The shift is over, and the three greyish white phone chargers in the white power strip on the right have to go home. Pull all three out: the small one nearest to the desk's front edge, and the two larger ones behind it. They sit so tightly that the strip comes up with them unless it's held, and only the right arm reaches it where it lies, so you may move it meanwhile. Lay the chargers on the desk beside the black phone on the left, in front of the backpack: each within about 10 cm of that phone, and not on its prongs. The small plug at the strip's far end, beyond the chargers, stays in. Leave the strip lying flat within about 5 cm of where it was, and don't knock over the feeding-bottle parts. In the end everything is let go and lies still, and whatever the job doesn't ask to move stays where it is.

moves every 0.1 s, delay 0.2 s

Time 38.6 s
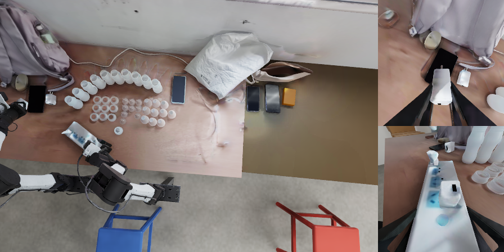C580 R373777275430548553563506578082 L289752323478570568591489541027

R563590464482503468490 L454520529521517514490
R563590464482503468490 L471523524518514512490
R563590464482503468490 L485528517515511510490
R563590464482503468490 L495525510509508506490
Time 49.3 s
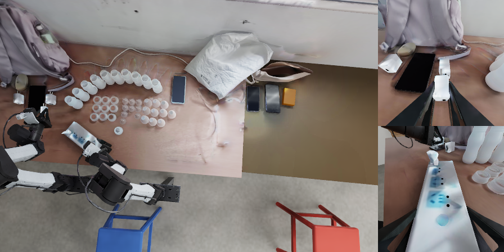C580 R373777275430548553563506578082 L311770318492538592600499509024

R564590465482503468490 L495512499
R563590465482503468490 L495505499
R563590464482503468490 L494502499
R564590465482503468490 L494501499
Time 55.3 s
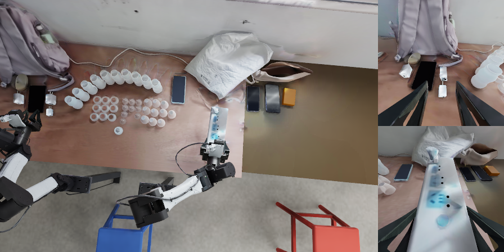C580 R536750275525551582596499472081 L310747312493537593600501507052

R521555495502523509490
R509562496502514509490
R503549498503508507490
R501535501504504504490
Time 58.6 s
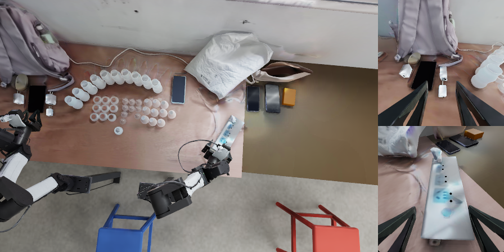C580 R540771271538559571583512446098 L310747312493537593600501507052

R512457503503500493500
R510471502503500494500
R510476502503500494500
R510477502503500494500
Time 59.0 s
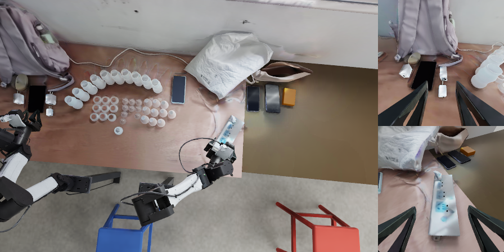C580 R543756272540556572584509446098 L310747312493537593600501507052

R510477502503500494500
R510477502503500494500
R508480501502500494500
R504487500501500496500
R502495500
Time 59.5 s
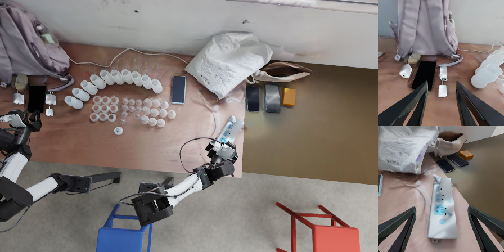C580 R545752273543553573584507446098 L310747312493537593600501507052

hold
hold
hold
hold
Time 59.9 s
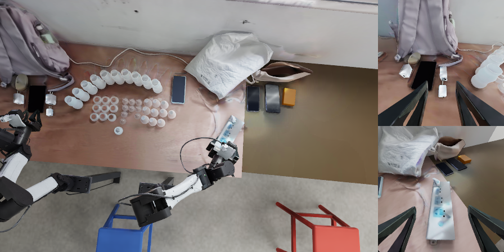C580 R545750273543552574584506446098 L310747312493537593600501507052

hold
hold
hold
hold
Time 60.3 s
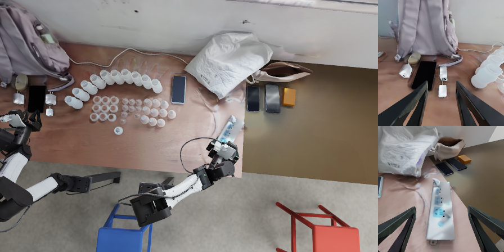C580 R545750273543552574584506446098 L310747312493537593600501507052

hold
hold
hold
hold
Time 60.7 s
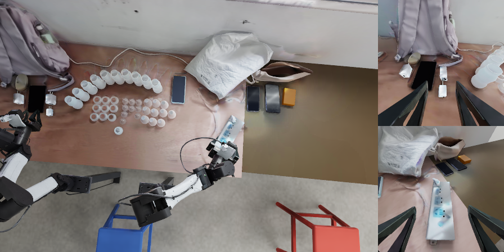C580 R545750273543552574584506446098 L310747312493537593600501507052

hold
hold
hold
hold
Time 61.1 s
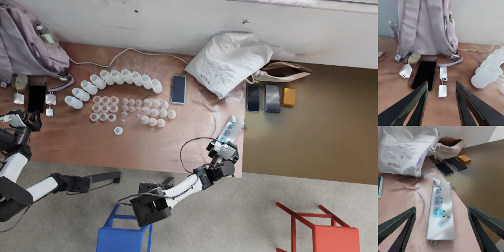C580 R545750273543552574584506446098 L310747312493537593600501507052

done
